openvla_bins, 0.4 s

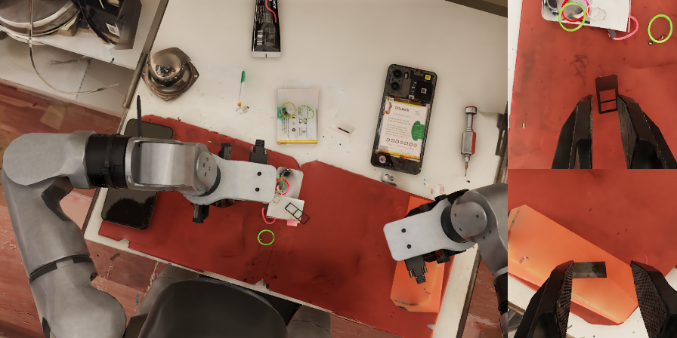R 222 97 876, -28 27 92, -28 -94 19, 41. L -31 36 892, 27 22 94, -10 97 -20, 17. Camera 932, 0 -19 -98

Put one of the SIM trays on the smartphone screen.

48 123 132 129 127 120 131 58 92 134 127 127 128 6
